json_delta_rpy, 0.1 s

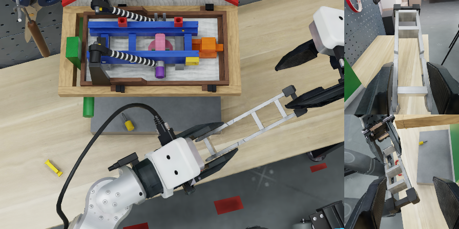R 266 -132 230, -4 82 -58, 97 -11 -21, 52. L 230 -41 169, 26 -95 -17, -96 -24 -13, 35. Camera 116 59 791, 26 -6 -96, -24 -97 0

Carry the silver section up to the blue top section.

{"right": {"position": {"x": -1.7, "y": 1.7, "z": 0.7}, "rotation": {"roll": -1.7, "pitch": -2.9, "yaw": 2.6}, "grip": 0.65}, "left": {"rotation": {"roll": 0.1, "pitch": -0.1, "yaw": 0.1}, "grip": 0.00}}
